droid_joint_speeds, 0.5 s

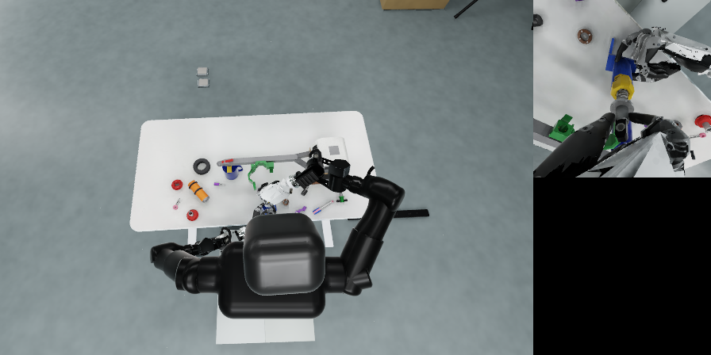R joints 106 -27 -20 90 -127 -36 41, 292 0 200, 18 20 -96, -72 70 0, 15, tips -17 123 197, -18 159 214, -29 117 165, -49 121 160, -70 124 156. L joints -16 25 -11 -97 -110 -14 25, 292 4 77, 94 -24 -23, -25 -97 -3, 32, tips 19 104 206, 21 167 209, 30 114 158, 51 119 153, 72 125 149. Camera 2 26 1207, 35 -1 -94, 0 -100 1

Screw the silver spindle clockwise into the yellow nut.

[0.10, -0.21, -0.05, 0.57, 0.05, 0.72, -0.66, 1.00, 0.000, 0.000, 0.000, 0.000, 0.000, 0.000, 0.000, 0.000, 0.000, 0.000, 0.000, 0.000, 0.000, 0.000, 0.000, 0.00, 0.00, 0.00, 0.00, 0.00, 0.00, 0.00, 1.00, 0.000, 0.000, 0.000, 0.000, 0.000, 0.000, 0.000, 0.000, 0.000, 0.000, 0.000, 0.000, 0.000, 0.000, 0.000]
